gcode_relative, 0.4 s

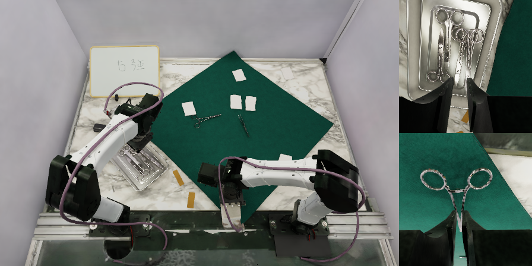R 115 -66 40, -1 -4 -100, -5 100 -4, 10. L 253 250 110, 27 38 -89, 80 -60 -1, 22. Camera -172 45 946, 49 -1 -87, -1 -100 1

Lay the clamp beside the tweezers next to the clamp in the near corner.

T1 G91 G1 X0.3 Y1.0 Z4.0 A0.3 B0.0 C0.0 S5.1
T2 G91 G1 X0.0 Y0.0 Z0.0 A0.0 B0.0 C0.0 S21.2
